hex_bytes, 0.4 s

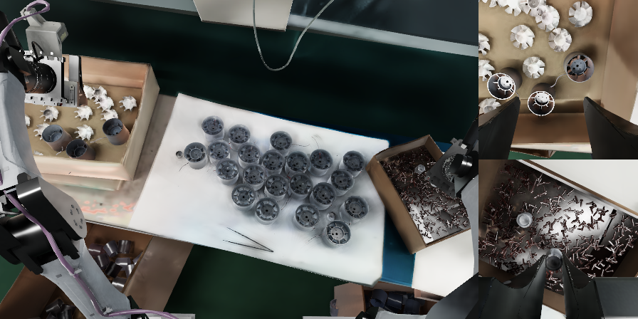R 438 700 262, 40 83 38, 72 -3 -69, 16. L -372 623 425, 7 83 56, 99 -1 -11, 66. Camera 814, 0 91 41, 100 0 0

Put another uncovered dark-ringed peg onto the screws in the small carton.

76780A9A0819862802FFF8008008008008008003D2
